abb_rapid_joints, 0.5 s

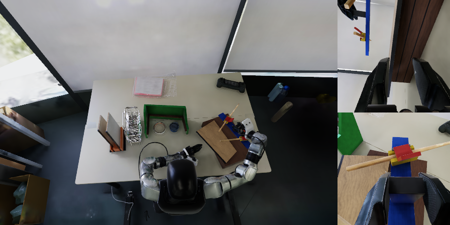R joints -34 -72 -6 38 29 28 72, 347 -343 192, 76 44 -49, 52 -86 3, 32. L joints -53 18 -87 17 28 5 24, 268 -146 60, 40 -91 -3, -14 -3 -99, 28. Camera -99 42 1175, 49 0 -87, -3 -100 -2
T_ROB_R: MoveAbsJ [-34.5,-72.4,-5.8,37.6,28.7,27.9,72.0], vmax, fine, tool0;
T_ROB_R: g_MoveTo 31.8;
T_ROB_L: MoveAbsJ [-52.8,17.8,-86.8,17.0,28.0,5.1,24.2], vmax, fine, tool0;
T_ROB_L: g_MoveTo 28.5;

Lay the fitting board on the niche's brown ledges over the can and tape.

T_ROB_R: g_MoveTo 0.0;
T_ROB_L: MoveAbsJ [-55.2,14.7,-89.1,20.5,32.4,5.7,25.5], vmax, fine, tool0;
T_ROB_L: g_MoveTo 29.7;
